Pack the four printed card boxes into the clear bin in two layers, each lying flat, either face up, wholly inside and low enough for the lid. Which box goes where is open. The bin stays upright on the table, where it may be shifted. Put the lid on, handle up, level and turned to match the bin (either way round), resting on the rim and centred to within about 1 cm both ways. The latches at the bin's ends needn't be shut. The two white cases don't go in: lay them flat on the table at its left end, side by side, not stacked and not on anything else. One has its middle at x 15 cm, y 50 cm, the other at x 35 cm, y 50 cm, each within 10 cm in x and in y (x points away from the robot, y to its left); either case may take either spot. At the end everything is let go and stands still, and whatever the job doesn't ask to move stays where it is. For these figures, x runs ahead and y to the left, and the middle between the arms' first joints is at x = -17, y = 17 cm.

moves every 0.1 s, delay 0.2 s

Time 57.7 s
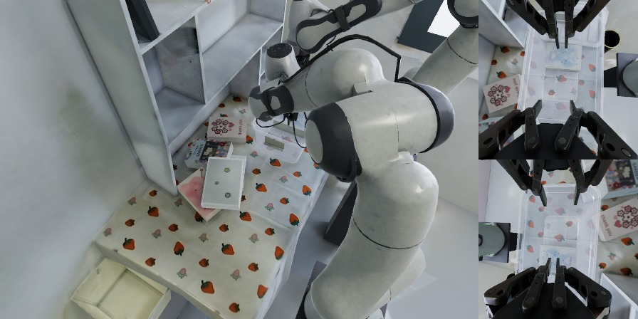C553 R560702476504598481409511540019e643578429 L542704444515597520591494460062e558586326

R446498450503493502515 L461494413498493495482
R442499451503493502508 L462494415498493495490
R439501451502493501515 L463494417499493495482
R436503452502493500508 L464494418499493495491
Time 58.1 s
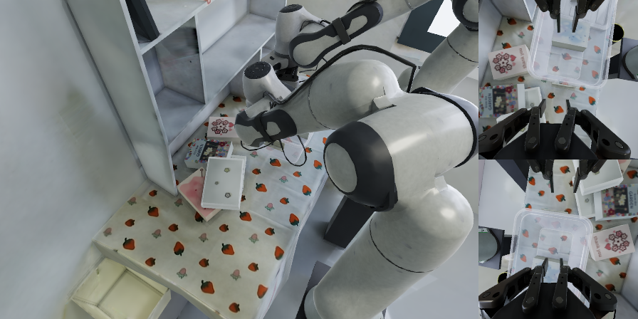C553 R547701460503599488405507531034e641578427 L527704419515597517594491469044e561581313

R434505452502493500516 L465494420500493494482
R432506453503493500507 L465494421500493494490
R431507454504493500514 L465495422501493494481
R430507455505492500507 L465496423501493494490
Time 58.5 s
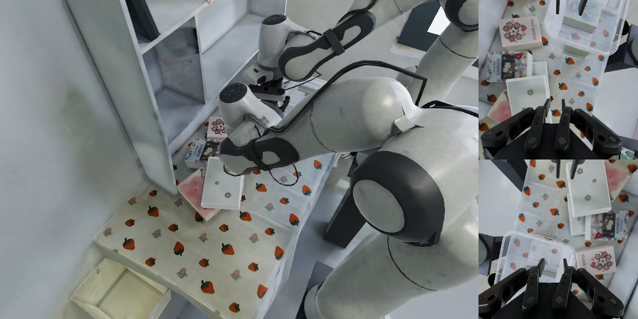C553 R530700445501600491403503523050e633578427 L512704395516598514597488478025e565578302

R430514459505492500515 L464505429501494494483
R429522462506492500507 L464513434501495495492
R435537473506494499509 L467530453502497496489
R441549482506496499500 L471545469503499497500
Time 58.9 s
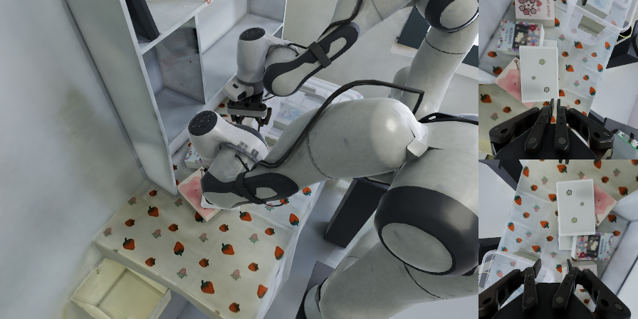C553 R512701431499600495401500514064e619581428 L499705372519597515598483488007e566578295

R454553493505499499500 L476553489503500498500
R464552501505500499500 L480557504504501498500
R476536504504501499500 L487543509503501498500
R484519505503501499500 L490527510503501498500
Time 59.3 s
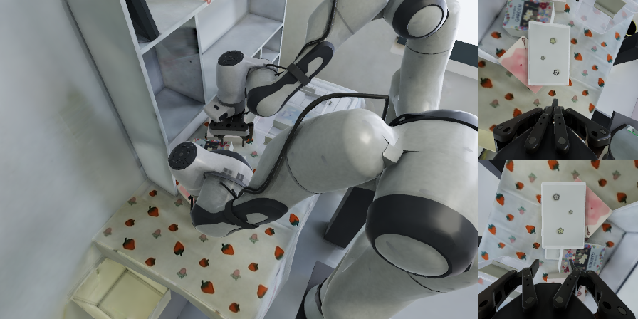C553 R498713424499600499400499508070e603587429 L491714360520597517598482491000e561578297

R489506504503501499500 L491511511503501499500
R492500504503501500500 L492501512504501499500
R494499504503501499500 L494498511505501500500
R496501504503501499500 L496499510504501500500
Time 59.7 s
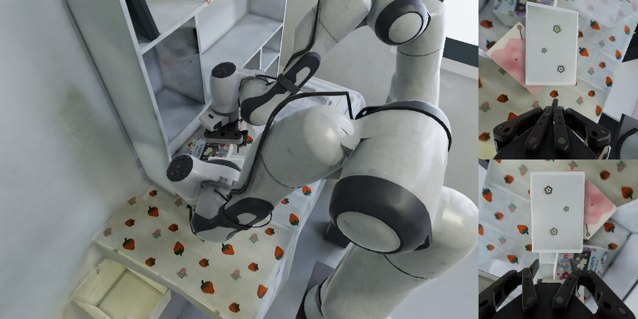C553 R495719424499600499400499508070e596591430 L489723360521596516598480491000e553580303

R497502503503501499500 L497500507503501499500
R499503502 L498502504
R500503501 L498503502
R500503501 L499503500
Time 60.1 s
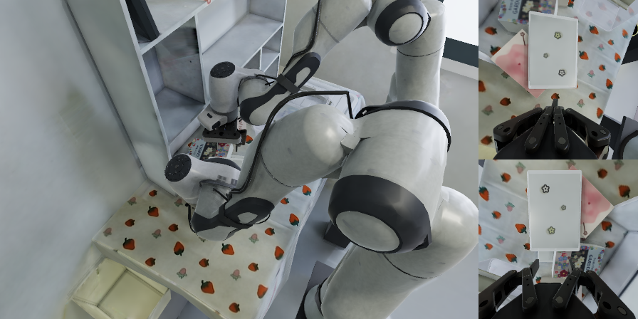C553 R493719425499600502400498509070e596592430 L488722362521596519598480490000e553580304

L500502500
hold
hold
hold
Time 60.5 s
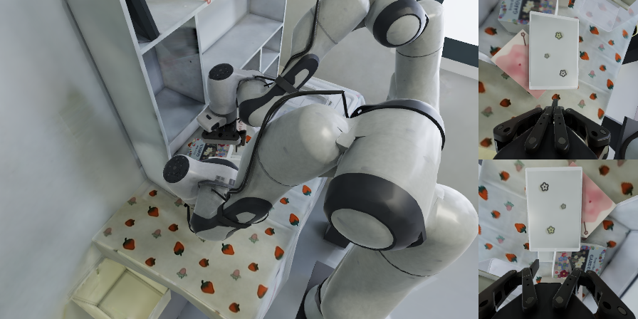C553 R493720425500600503400500509070e595592430 L488723363522596519597480490000e552581304

L501498500
L501499500
L501499500
L502499499
L502499499
L501499499
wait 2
R501508499 L501507501
R502517499 L501516503
R503527499 L502526504
R503535498 L501535505
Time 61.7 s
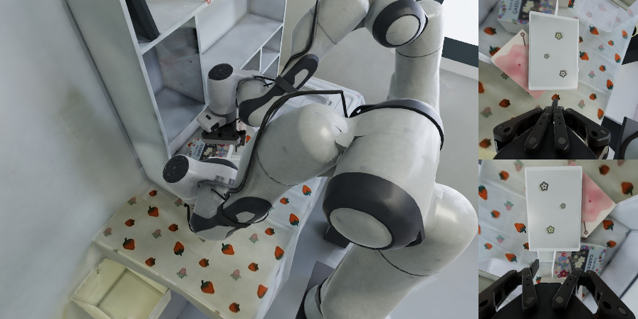C553 R493720425500600503400500509070e595593430 L488723363522596519597479490000e551581305

R500532494 L499533509
R499526489 L499528513
R497517485 L498518517
R497509483 L497509519
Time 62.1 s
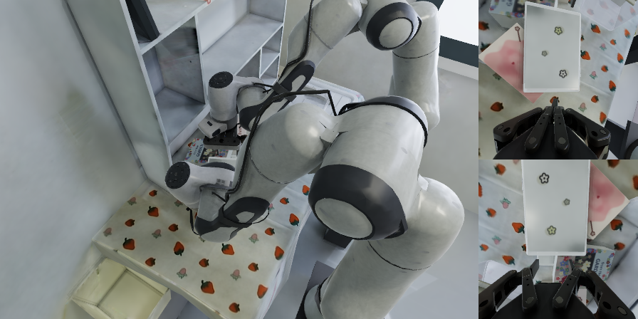C553 R495727425501600503400501509070e592595430 L489730364524595520597478490000e548582308

R496502479 L496504522
R495498476 L496501524
R495498476 L496501524
R495498476 L496501524
